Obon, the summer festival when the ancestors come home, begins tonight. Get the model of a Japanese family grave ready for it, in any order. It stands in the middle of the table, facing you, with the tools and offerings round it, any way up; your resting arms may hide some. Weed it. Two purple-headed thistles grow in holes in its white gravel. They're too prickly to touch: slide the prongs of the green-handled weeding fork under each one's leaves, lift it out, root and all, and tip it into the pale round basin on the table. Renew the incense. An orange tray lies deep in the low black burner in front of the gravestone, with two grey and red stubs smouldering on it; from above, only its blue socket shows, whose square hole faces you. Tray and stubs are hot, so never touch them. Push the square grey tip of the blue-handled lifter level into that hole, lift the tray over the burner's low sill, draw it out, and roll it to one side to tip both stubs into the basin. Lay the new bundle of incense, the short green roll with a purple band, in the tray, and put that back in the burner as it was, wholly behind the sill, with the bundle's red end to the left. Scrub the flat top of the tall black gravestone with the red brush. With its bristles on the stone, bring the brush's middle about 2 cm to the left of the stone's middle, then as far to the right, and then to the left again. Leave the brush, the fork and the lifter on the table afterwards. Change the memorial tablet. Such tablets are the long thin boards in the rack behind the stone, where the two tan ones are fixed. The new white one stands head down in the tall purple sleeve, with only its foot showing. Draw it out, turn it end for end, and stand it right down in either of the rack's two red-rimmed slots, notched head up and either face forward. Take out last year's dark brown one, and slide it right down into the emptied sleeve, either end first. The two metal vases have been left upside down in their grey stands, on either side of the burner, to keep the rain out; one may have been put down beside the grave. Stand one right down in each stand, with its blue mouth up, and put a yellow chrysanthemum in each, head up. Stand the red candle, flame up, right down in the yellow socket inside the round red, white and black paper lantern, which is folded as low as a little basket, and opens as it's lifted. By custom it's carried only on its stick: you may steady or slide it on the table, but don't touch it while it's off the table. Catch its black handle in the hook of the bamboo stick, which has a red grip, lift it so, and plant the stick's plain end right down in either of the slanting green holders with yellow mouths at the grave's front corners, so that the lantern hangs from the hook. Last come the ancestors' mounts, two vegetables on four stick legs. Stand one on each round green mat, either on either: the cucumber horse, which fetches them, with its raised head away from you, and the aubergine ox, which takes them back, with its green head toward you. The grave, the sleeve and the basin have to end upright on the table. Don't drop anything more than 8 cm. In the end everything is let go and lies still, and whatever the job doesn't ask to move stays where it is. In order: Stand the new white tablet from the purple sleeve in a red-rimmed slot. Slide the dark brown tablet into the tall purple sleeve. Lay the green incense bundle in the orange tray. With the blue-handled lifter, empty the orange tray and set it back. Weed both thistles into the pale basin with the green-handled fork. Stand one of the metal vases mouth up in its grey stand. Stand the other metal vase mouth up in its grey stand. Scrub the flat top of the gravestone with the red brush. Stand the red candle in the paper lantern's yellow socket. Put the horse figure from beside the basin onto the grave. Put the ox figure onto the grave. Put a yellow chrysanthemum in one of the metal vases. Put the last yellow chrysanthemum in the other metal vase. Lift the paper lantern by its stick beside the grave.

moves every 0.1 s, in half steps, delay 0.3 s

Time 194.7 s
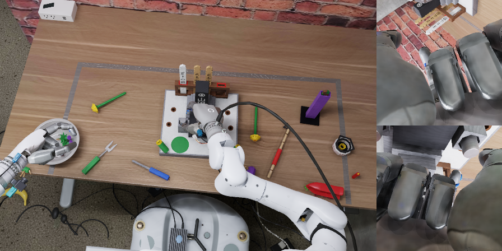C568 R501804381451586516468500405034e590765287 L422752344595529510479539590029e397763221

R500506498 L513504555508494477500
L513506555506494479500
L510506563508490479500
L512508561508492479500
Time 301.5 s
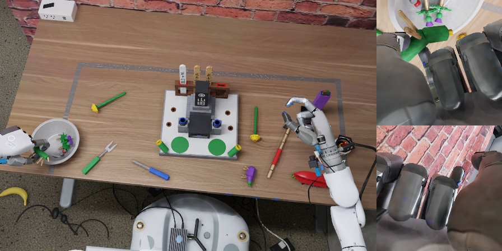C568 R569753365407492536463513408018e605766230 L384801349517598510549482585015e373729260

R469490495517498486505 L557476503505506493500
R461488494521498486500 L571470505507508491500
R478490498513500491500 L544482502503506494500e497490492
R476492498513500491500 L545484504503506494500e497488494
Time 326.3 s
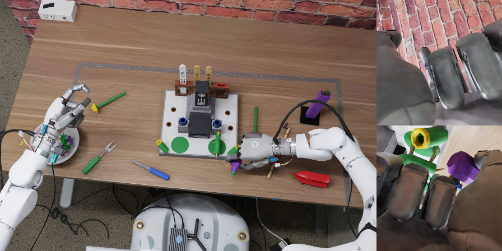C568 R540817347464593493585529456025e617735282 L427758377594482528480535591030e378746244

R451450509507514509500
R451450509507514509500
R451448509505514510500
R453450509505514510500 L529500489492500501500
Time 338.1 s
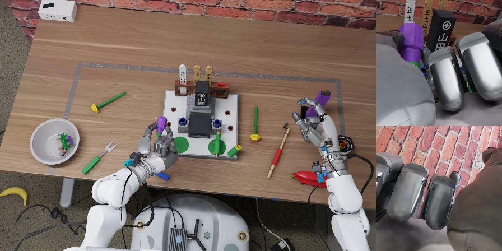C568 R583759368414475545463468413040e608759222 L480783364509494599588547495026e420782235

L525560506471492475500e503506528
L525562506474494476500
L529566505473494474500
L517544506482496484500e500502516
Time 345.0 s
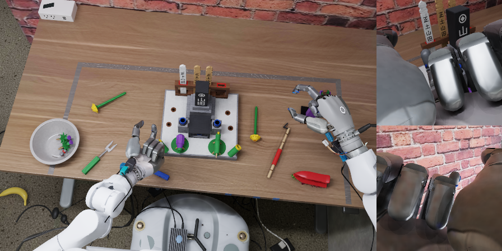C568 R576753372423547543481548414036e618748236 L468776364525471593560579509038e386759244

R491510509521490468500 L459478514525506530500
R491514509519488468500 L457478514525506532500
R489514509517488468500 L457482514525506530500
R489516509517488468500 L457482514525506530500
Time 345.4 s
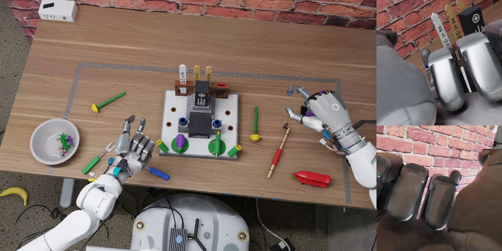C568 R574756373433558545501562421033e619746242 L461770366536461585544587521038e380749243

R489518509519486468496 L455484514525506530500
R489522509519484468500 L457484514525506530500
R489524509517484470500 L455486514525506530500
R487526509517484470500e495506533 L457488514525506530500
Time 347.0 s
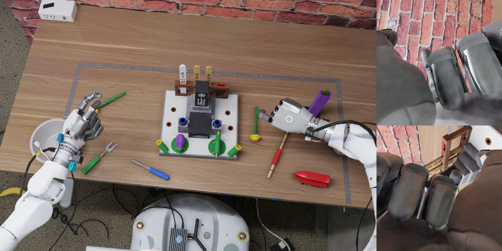C568 R566792378481582554585541467027e618745263 L434759375585466540488562578038e374736241

R486554505508488475500 L482498506518506520500e505518508
R484550500506490479500 L479496508516502517500
R482548500504490482500 L481494510516502517500
R486554503506490477500 L482498506518504518500
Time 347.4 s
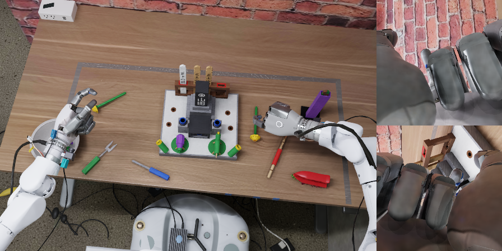C568 R565802379492582557593527475025e617746265 L431759376591474533483549585038e375737244

R484558502504490480500 L481498508518504518500
R484530500503492490500 L488500505509502511500
R488522501501494492500 L496498502
R492524505503496490500 Le504512496
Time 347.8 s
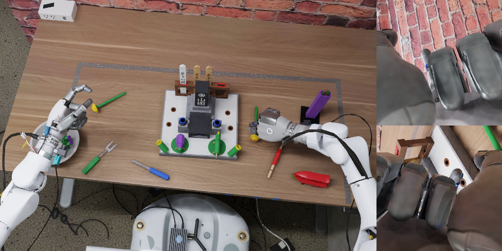C568 R564814379500581559597513482025e616748267 L428758377594481529480537591038e375739246

R490528503503496490500 Le506514495
R490522501501496492500
R490516501501496494500 L500494502
R492514501501496494500
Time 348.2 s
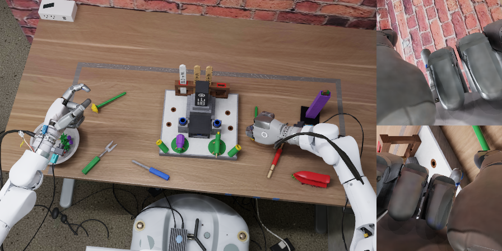C568 R563819379505580560599506484025e615750269 L427759377594483529479537591038e375740246

R492514501502496496500
R490512501502496496500
R492512503502498496500
R494510503502498496500
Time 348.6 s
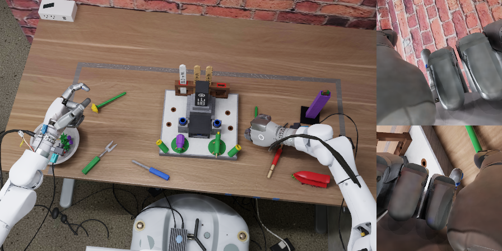C568 R562823379507579560599502486025e614751270 L427758378594483529479536591038e375740246

R494504501
R494498501
R494496503
R496496502
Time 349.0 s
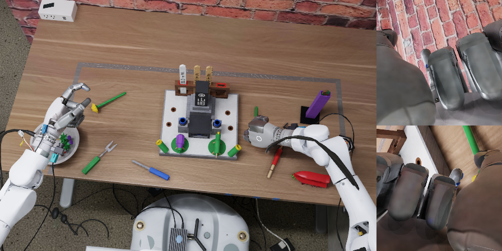C568 R562825379509579561599499487025e613751270 L427758378594483528479536591038e375740246

R496498500
R496498500
R496498500
R496498500
R496498500
R496498500
R496498500
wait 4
R498514504
R501530508
R503536508
R503532510
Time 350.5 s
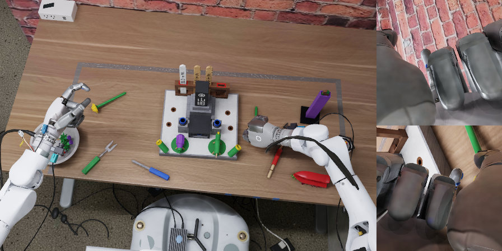C568 R561826380508578562599499488025e612752271 L427758378594483528479536591038e375740246

R503524510
R503520508
R503516506
R503512506
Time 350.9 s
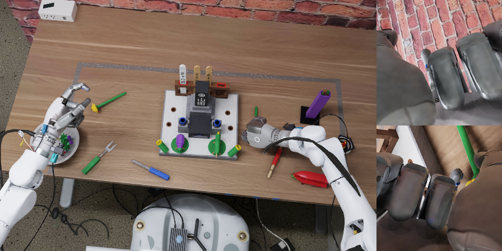C568 R561832381508579561599499488025e611754272 L427758378594483528479536591038e375740246

R502506504500502500495
R504502504500502500495
R502502502500500500492
R502500502500500500493
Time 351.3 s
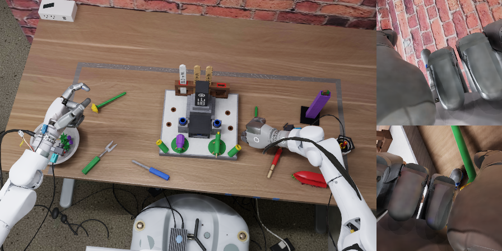C568 R562834382508579561599499488020e610755273 L427758378594483528479536591038e375740246

R502500502500500500494
R504500502500502500495
R504500502500502500495
hold
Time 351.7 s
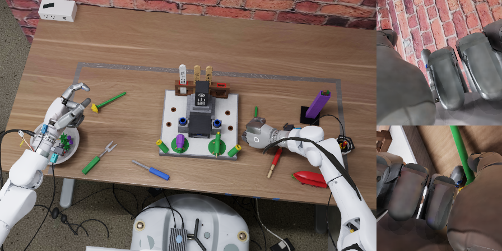C568 R561834382508579561599499488008e610755273 L427758378594483528479536591038e375740246

hold
hold
R502486500500500500506
R502470500
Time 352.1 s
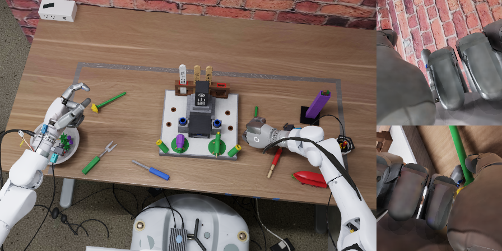C568 R562834382508579561599499488006e610755273 L427758378594483528479536591038e375740246

R502450502
R502438504
R503456506
R502482504
hold
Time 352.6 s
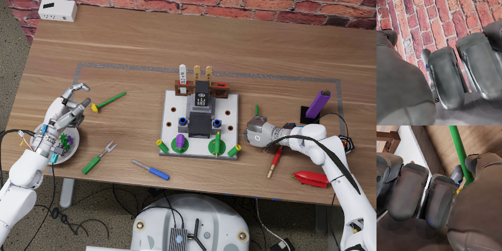C568 R562825382508579561599500488006e612753273 L427758378594483528479536591038e375740246

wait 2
R492472499491510509500
R484444500482518520500
R479422508480522524500
R481422512480524524500
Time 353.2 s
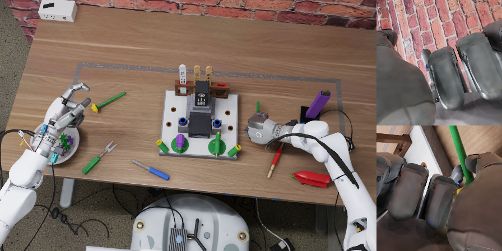C568 R561821381507582556598503483006e612752274 L427758378594483528479536591038e375740246

R481430510480524524500
R479434508482524524500
R474438506480524524500e496494516
R473442507480524524500e502488516
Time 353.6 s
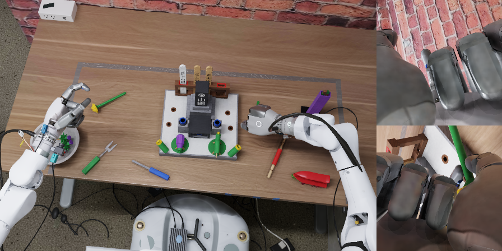C568 R557809381501590544594514468006e611751277 L427758378594483528479536591038e375740246

R481454508480524520500
R478458506480524522500
R472458505478524524500
R472462503478524524500e504496498
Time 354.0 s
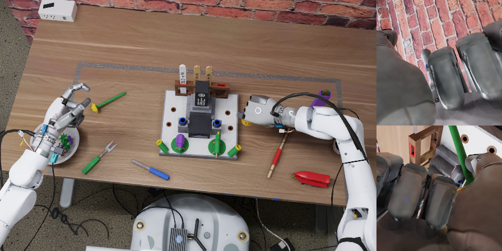C568 R551798381492595530584523450006e609752279 L427758378594483528479536591038e375740246

R472468503478524524500e505498491
R472474499478522522500
R470478497478522522500
R468478497478522522500
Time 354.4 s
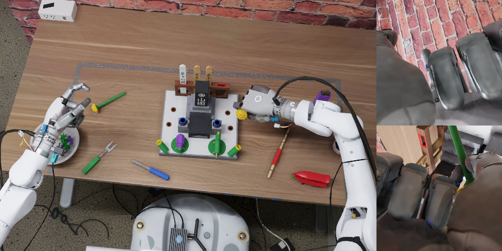C568 R544788382477596517567528431006e609753279 L427758378594483528479536591038e375740246

R466480497478524524500
R466480497478524524500
R467484495478522524500
R468484497478522524500
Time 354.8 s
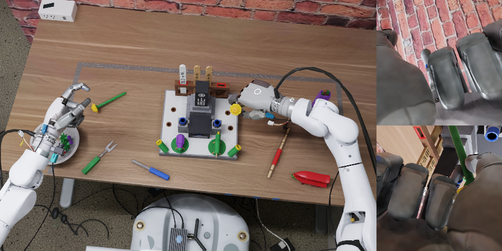C568 R538783382463593507550526417006e608755276 L427758378594483528479536591038e375740246

R470488497478522524500
R470490497478522524500
R472492497478524524500
R472494497478524524500
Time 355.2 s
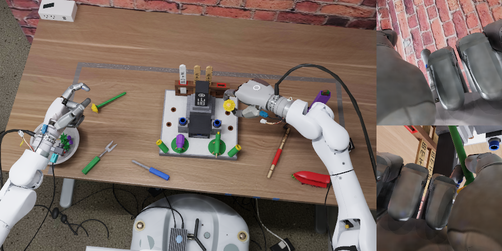C568 R533780381450587500534520408006e607759273 L427758378594483528479536591038e375740246

R482498496485512515500
R485500495487512515500
R486500501486516517500
R486502499489512513500
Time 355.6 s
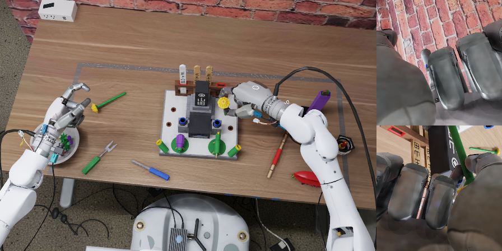C568 R528779381438578497519510402006e604764269 L427758378594483528479536591038e375740246

R492506499495506507500
R496508500496504504500
R496514500496504504500
R496514500497506506500
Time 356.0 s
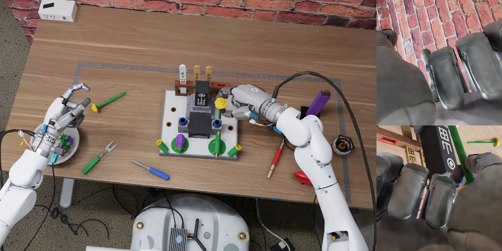C568 R526780381431573496510504401006e602767267 L427758378594483528479536591038e375740246

R498512500496504504500
R498506500
hold
hold
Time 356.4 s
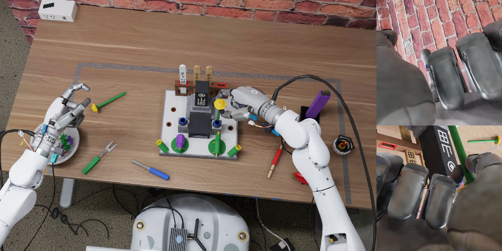C568 R526782381429571497507503400006e601768266 L427758378594483528479536591038e375740246

hold
R502504502
R502510500496500502500
R502514498
R500516498
R500514498
R500516500
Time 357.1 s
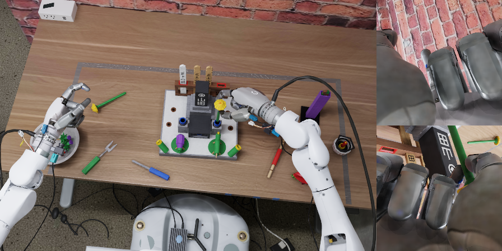C568 R526784381429570496507501400006e601768266 L427758378594483528479536591038e375740246

R500516500
R500516500
R498516498
R500516498
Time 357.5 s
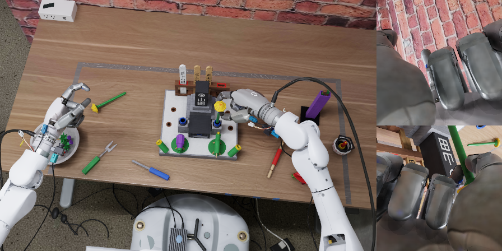C568 R526786381429570496507501400006e601768266 L427758378594483528479536591038e375740246

R500516498
R500518500
R500512500
R500506500
